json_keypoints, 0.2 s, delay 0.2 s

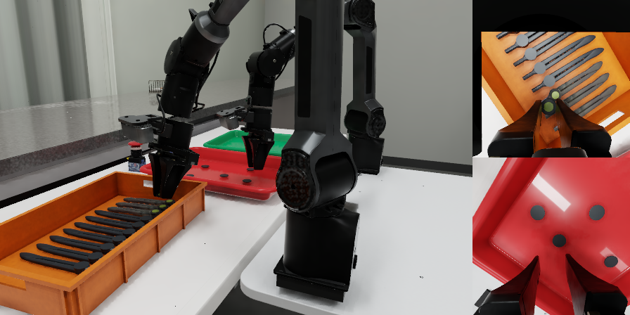R 206 -29 53, 2 10 -99, 64 -76 -6, 31. L 285 220 61, 13 25 -96, 88 -47 0, 20. Camera -89 745 293, 39 -88 -27, -91 -41 0
{"right": {"points": [203.2, -40.6, 172.6, 189.6, -9.3, 54.7, 222.3, -48.1, 51.6]}, "left": {"points": [269.7, 190.7, 175.9, 302.7, 210.9, 60.5, 267.6, 229.6, 60.6]}}

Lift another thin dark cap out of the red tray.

{"right": {"points": [208.3, -38.6, 176.8, 204.5, -7.6, 58.1, 238.5, -46.2, 58.1]}, "left": {"points": [271.3, 196.1, 171.7, 309.9, 224.0, 60.2, 280.4, 242.5, 60.1]}}
